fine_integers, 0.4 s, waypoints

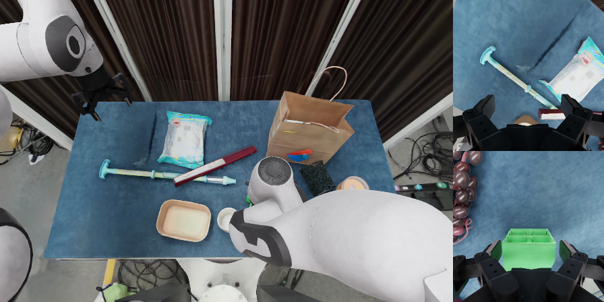R 353 -114 48, 0 0 -100, -92 40 0, 77. L 573 315 258, -19 -7 -98, 60 -80 -5, 85. Camera 175 -19 872, 41 1 -91, 2 -100 -1
35319,-11416,4822,17170,-26266,2,7697,57322,31516,25756,29545,9889,-3130,8497

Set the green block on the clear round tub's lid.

35549,-11408,4142,17111,-26362,42,7703,57323,31517,25754,29564,9864,-3103,8499
